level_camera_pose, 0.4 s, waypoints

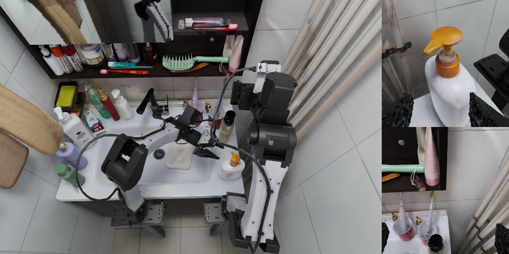R 180 463 429, 6 37 93, 100 0 -7, 94. L 106 776 364, 86 35 -37, -42 6 -90, 49. Camera 946, -1 85 53, 100 1 0
R545616357506537593600500493094 L527694341586535463458506410049

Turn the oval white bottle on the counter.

L541698332584532456453502412050
